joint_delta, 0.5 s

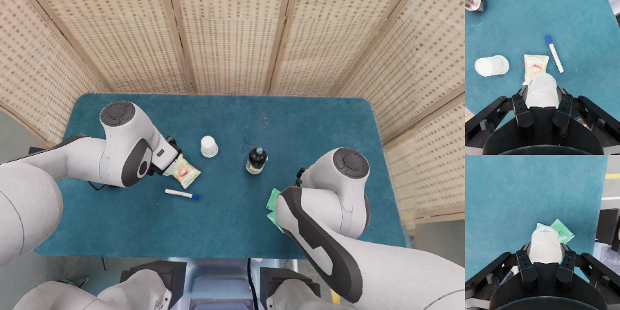R joints 3 -21 -3 -168 1 148 45, 329 -243 144, 0 3 -100, -100 1 0, 60. L joints -18 -8 14 -154 3 148 72, 415 211 154, 3 -2 -100, -83 55 -3, 60. Camera 173 -28 869, 37 1 -93, 6 -100 1

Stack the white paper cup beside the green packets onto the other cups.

R540553568595509456603501 L446696437743449431418501
